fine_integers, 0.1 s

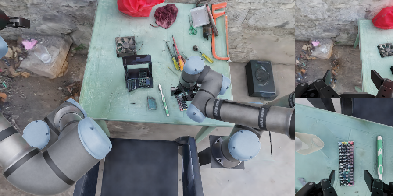R 279 -201 68, 0 0 -100, -23 97 0, 66. L 375 490 444, 51 1 -86, 2 -100 -1, 87. Camera -161 -26 1108, 37 1 -93, 5 -100 1
27869,-20088,6804,3572,-31186,18,6598,37520,48987,44357,-30195,-223,-8289,8731

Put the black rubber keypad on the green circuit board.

27907,-20202,2827,3763,-31168,25,6596,37520,48986,44357,-30195,-222,-8289,8737
